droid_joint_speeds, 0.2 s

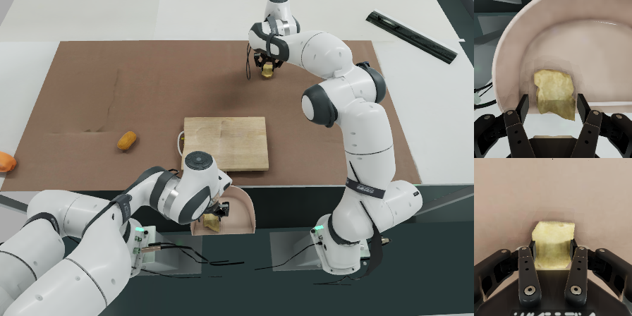R joints 21 47 -8 -68 6 115 18, 723 -182 13, 0 -1 -100, -7 -100 1, 47. L joints -18 -51 -69 -159 -64 111 -33, 30 72 14, -21 -1 -98, 1 -100 1, 69. Camera -168 -1 920, 43 -3 -90, -2 -100 2

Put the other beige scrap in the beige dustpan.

[0.01, -0.03, 0.00, -0.02, 0.00, -0.01, 0.00, 0.93, 0.04, -0.13, 0.42, 0.06, 0.35, -0.28, -0.05, 0.21]
